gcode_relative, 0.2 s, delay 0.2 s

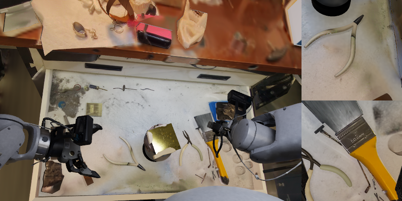R 319 -224 106, 33 -15 -93, -31 -95 5, 89. L 229 171 130, -5 -93 -36, -99 -2 17, 121. Camera 136 207 854, 33 -23 -92, -1 -97 24

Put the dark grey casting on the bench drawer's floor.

T1 G91 G1 X11.9 Y-11.6 Z0.1 A-1.4 B-3.7 C-6.4 S88.5
